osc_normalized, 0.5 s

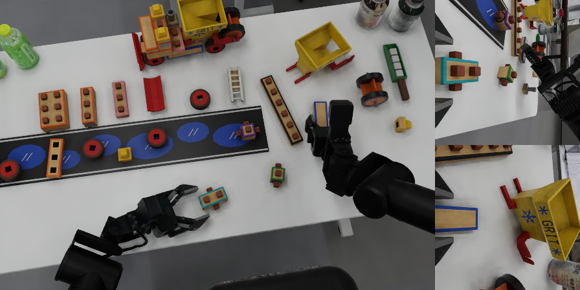R 508 -270 22, 76 -12 -64, -16 -99 0, 45. L 352 58 26, 22 -92 -33, -97 -23 -1, 63. Camera 140 51 1113, 30 -5 -95, -16 -99 0

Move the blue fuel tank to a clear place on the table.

[0.024, -0.003, -0.021, 0.000, 0.000, 0.000, 1.00, 0.000, 0.000, 0.000, 0.000, 0.000, 0.000, -0.19]
